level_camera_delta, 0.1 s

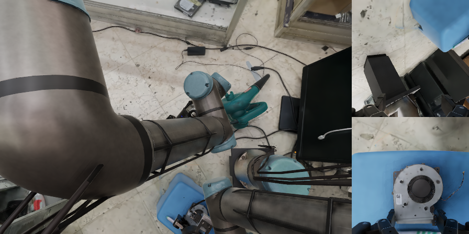R 43 775 -278, 0 100 0, 83 0 -56, 65. L -57 704 7, -62 41 -67, 46 -51 -73, 87. Camera 941, -2 99 17, 100 2 0

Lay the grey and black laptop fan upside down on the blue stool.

R501511500500500500475 L500500500500500500501
